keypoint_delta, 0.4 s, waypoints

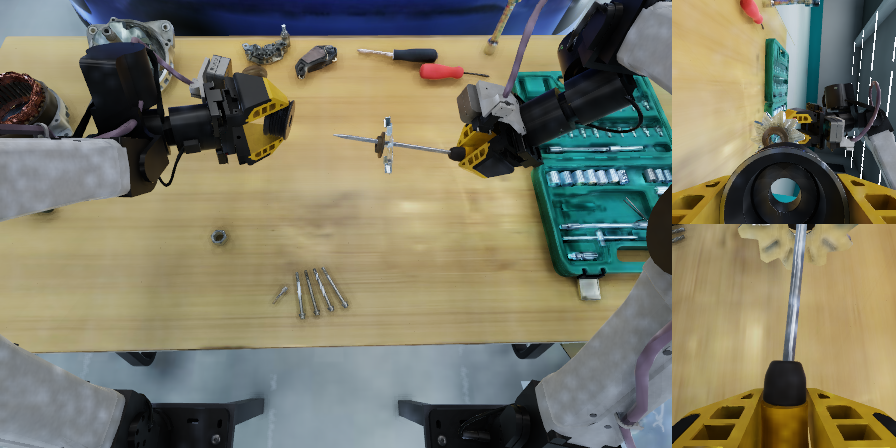R 194 452 305, -66 75 -1, -2 -1 100, 22. L -75 403 330, 94 17 31, 16 -98 7, 54. Camera 550, 1 92 40, 100 -1 0

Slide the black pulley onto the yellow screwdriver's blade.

R500500500500500521501500478 L522510483501501482518470458
